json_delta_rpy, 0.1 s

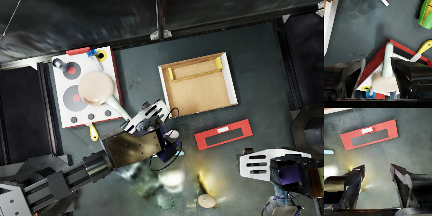R 12 -168 198, 3 -2 -100, -16 -99 2, 41. L 168 124 119, 27 21 -94, -53 85 4, 41. Camera 131 54 767, 7 -2 -100, -19 -98 0

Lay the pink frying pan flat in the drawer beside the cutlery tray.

{"right": {"grip": 0.62}, "left": {"position": {"x": -2.7, "y": 3.0, "z": 0.1}, "rotation": {"roll": 0.1, "pitch": -0.4, "yaw": 0.4}, "grip": 0.66}}
